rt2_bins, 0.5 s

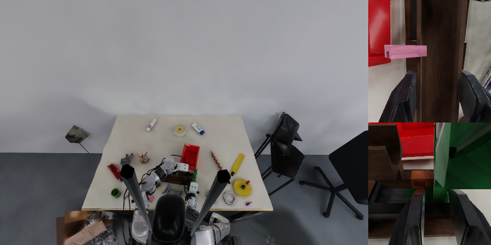R 318 -89 33, 94 -5 -32, -9 -99 -11, 21. L 349 7 79, -2 -24 -97, -100 8 0, 37. Camera -49 -47 1061, 65 3 -76, 6 -100 1

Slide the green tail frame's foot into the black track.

0 128 129 128 128 127 127 193 128 128 128 128 128 128 255
